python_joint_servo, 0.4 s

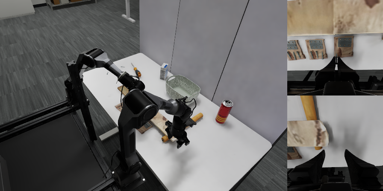R joints 0 92 -48 -1 50 0, 259 -307 72, -1 1 -100, -1 -100 -1, 56. L joints -63 124 -92 2 62 -59, 195 -71 55, -1 1 -100, -2 -100 -1, 4. Camera -171 -643 840, 43 61 -67, 82 -58 1
right.servo_j([-0.006, 1.606, -0.834, -0.011, 0.871, 0.003])
right.gripper.move(0.056)
left.servo_j([-1.097, 2.161, -1.605, 0.034, 1.085, -1.037])
left.gripper.move(0.004)

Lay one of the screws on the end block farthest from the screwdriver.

left.servo_j([-1.096, 2.235, -1.567, 0.033, 0.958, -1.047])
left.gripper.move(0.000)
